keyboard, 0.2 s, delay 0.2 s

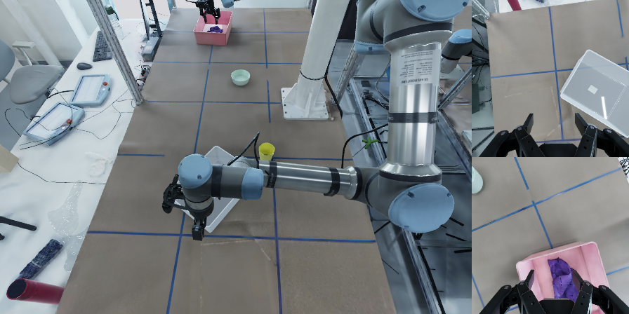R -190 865 1740, 4 100 -3, -91 5 42, 83. L -119 769 273, -6 100 -4, 13 5 99, 88. Camera 1018, -2 82 57, 100 2 0

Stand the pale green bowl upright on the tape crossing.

R> d14 f11 s50 k1 e5
